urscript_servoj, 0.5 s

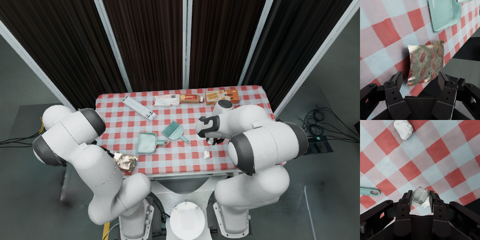R joints 1 -4 9 -160 15 149 -13, 344 -177 91, -12 10 -99, -58 -81 -1, 29. L joints 31 18 10 -137 -25 113 39, 292 415 68, -22 -64 -73, -32 -66 68, 60. Camera -177 15 1236, 51 -1 -86, -4 -100 -1
servoj([0.0163, -0.0728, 0.1648, -2.7896, 0.2649, 2.6020, -0.2202]) # right
rq_move(169) # right
servoj([0.5482, 0.3156, 0.1734, -2.3884, -0.4283, 1.9730, 0.6826]) # left
rq_move(75) # left

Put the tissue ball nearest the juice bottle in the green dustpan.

servoj([0.2163, 0.0835, 0.3702, -2.6232, 0.1012, 2.6710, 0.3358]) # right
rq_move(254) # right
servoj([0.4047, -0.2349, 0.0667, -2.6782, -0.0309, 2.3742, 0.4994]) # left
rq_move(74) # left
